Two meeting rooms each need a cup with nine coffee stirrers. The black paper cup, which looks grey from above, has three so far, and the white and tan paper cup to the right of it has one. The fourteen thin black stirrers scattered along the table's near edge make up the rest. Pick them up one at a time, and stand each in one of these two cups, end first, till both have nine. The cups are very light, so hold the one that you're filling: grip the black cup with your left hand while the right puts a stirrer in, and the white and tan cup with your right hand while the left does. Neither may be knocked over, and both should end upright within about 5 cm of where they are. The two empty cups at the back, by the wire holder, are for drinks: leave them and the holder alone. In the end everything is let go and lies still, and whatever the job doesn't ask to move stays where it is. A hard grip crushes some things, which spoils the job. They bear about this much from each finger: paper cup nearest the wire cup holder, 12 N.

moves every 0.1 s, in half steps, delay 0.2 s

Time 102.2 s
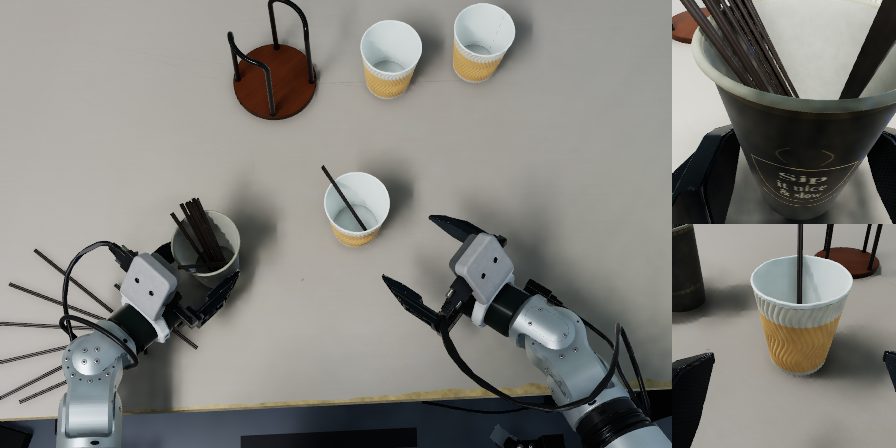C571 R518715317423524560562502579081e567688248 L466725318564526572575499434061e441707239

R506508498
R506508498
R506506498
R504502500
hold
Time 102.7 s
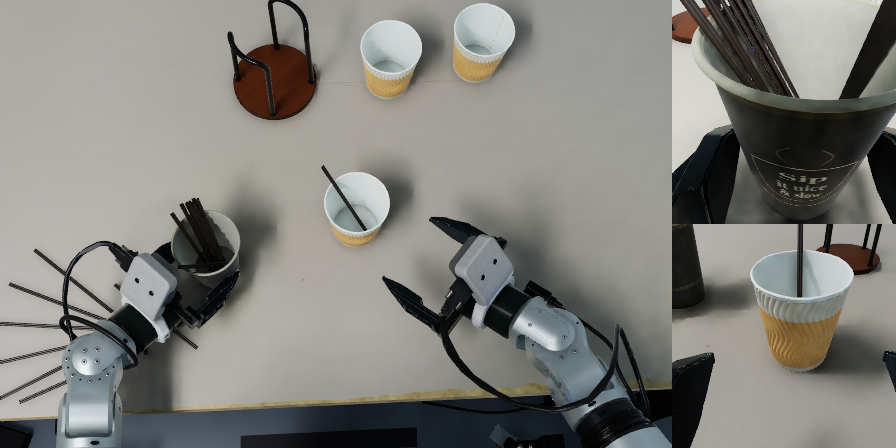C571 R518716317424525560562502578081e567688248 L466725318564526572575499434061e441707239

hold
hold
R493512510 L500500498500500500522
R483522519 L500500500500500500522
R478528525 L481488479500500500513
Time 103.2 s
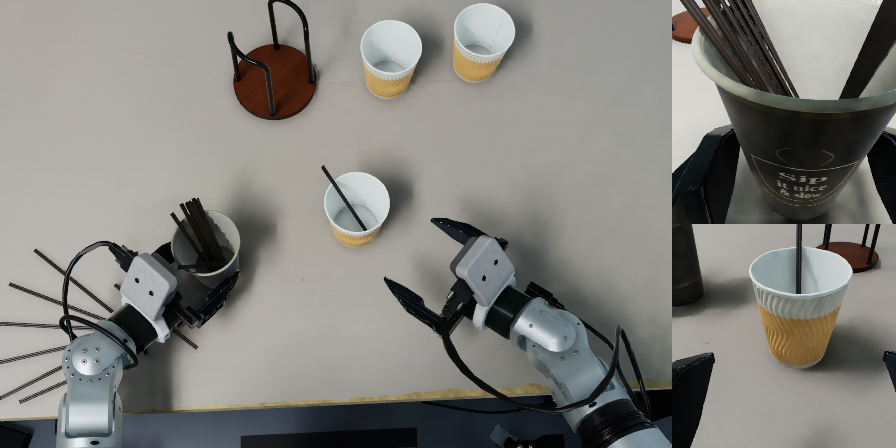C571 R518716317424525560562502578081e567689248 L466725318564526572575499434065e440707239

R477528523 L463478458
R483524517 L459472454
R475518520 L461466458
R467512524 L464468462
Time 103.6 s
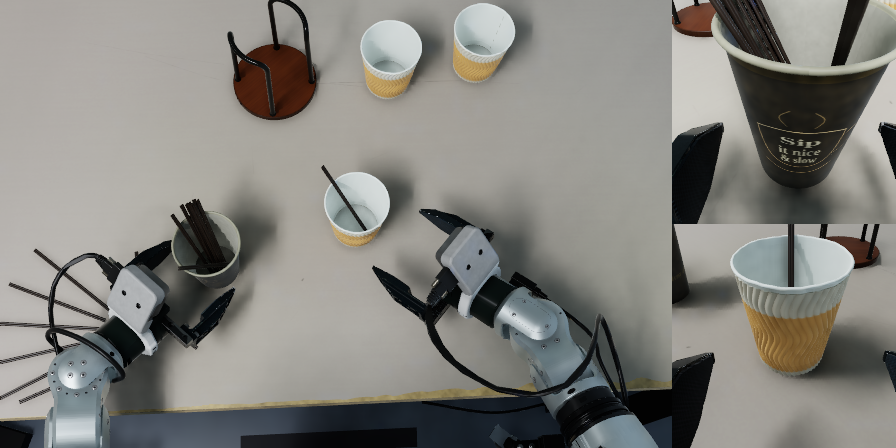C571 R515720321425525561563502577081e563692252 L462724314564527572575499434081e438706235

R463510524 L464470462
R473512518 L470476472
R475512516 L481484483
R475508516 L490492495
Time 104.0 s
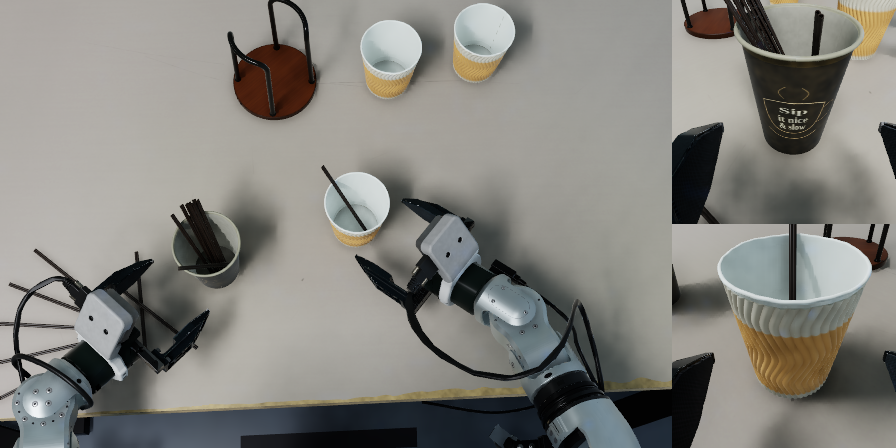C571 R511722325424524561563501578081e559695256 L457719307564526572575498434081e435704229

R475506514 L496498498
R481506511 L496502498
R481504511 L496500498
R481502511 L496500498
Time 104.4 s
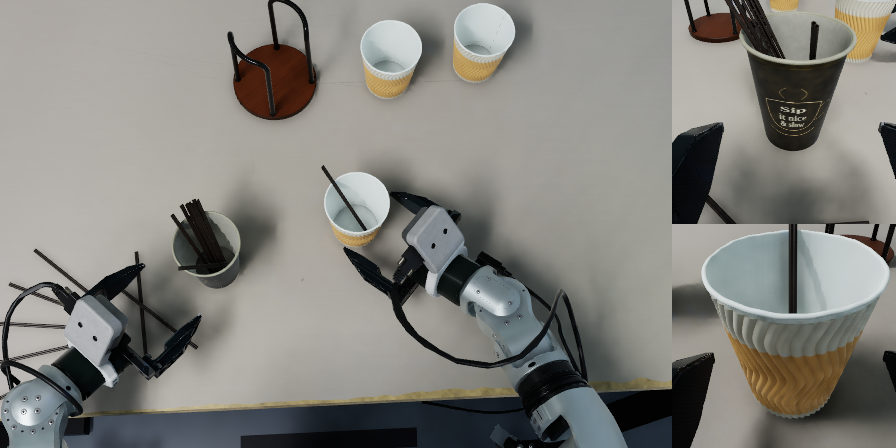C571 R508724328425525561563501578081e556696259 L456717306564525572575499434081e435704227

R479500509 L496500498
R478502507
R482500505
R488496503
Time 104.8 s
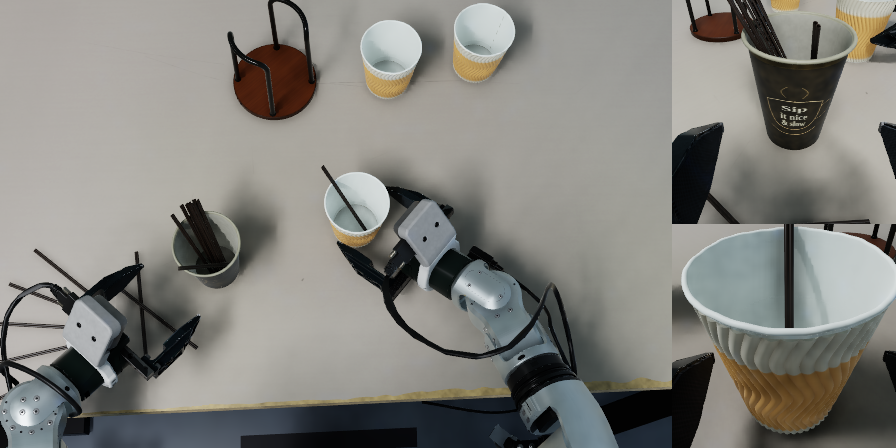C571 R506725330425526561564502577081e553696260 L455717306564525573575498434081e435704227

R490494501
R488494499
R488494499
R488494499
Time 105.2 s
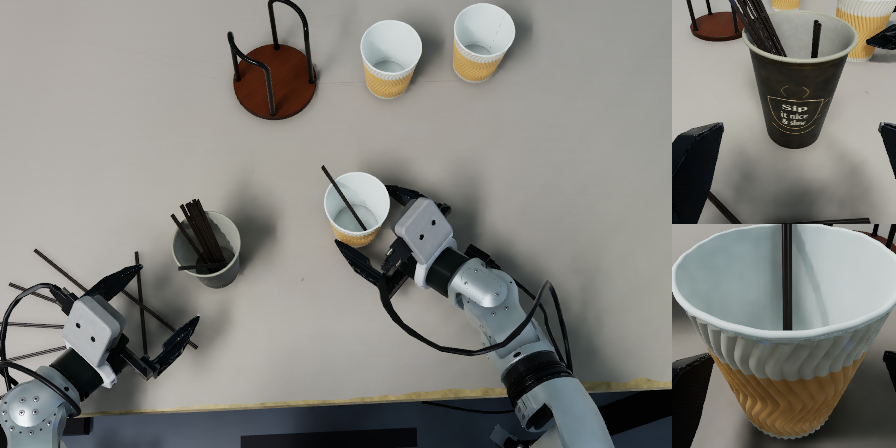C571 R505726330426526562564502577081e552697261 L455717306564526573575498434081e435704227

R490494499
R494496498
R496498498
hold
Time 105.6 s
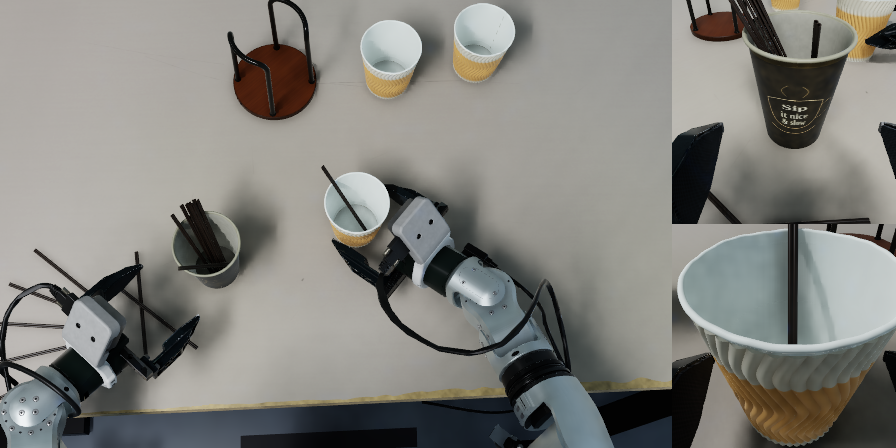C571 R504725330425525561563501578081e552697261 L455717306564526573575498434081e434704227

hold
R498498500500500500495 L497482492503510512495
R498498500500500500495 L495462486506522524495
R500500500500500500495 L497448482508528532495
R502502500500502498495 L503446482508528532495
